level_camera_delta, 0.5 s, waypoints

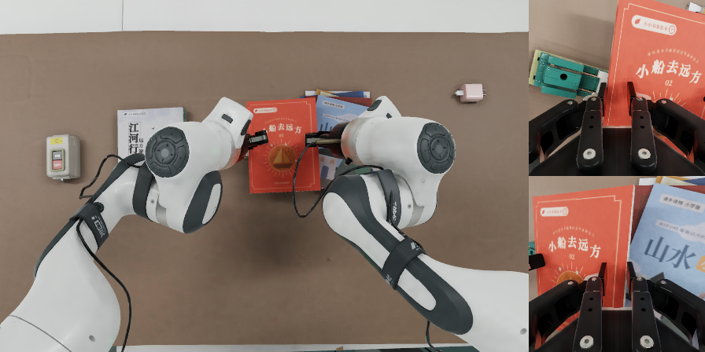R 119 768 176, -36 90 26, 93 34 12, 26. L -30 780 165, 31 92 24, 92 -35 17, 26. Camera 861, 0 99 11, 100 0 0

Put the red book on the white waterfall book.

R392495487500500506500 L465483489503503492500
